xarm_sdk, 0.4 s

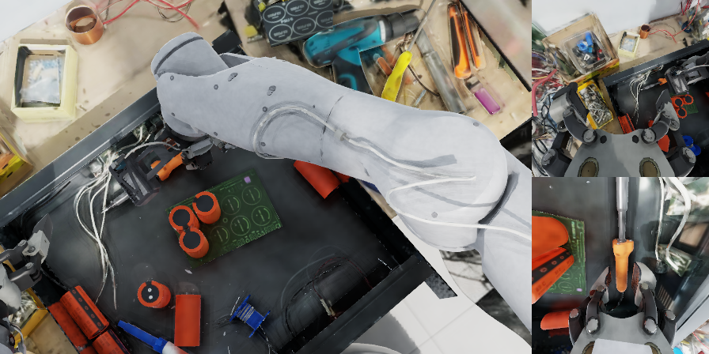R 517 -2 24, 2 22 -98, 97 23 7, 38. L 463 238 217, 81 -14 -57, -15 -99 3, 121. Camera 228 -3 920, 22 -10 -97, -44 -90 0
right.set_servo_cartesian([517.4, -2.3, 24.3, 175.6, -11.8, 104.1])
right.set_gripper_position(265)
left.set_servo_cartesian([462.5, 237.8, 216.7, 176.9, -55.4, -6.2])
left.set_gripper_position(850)

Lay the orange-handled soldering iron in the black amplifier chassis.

right.set_servo_cartesian([515.9, -1.7, 22.7, 175.7, -11.8, 104.2])
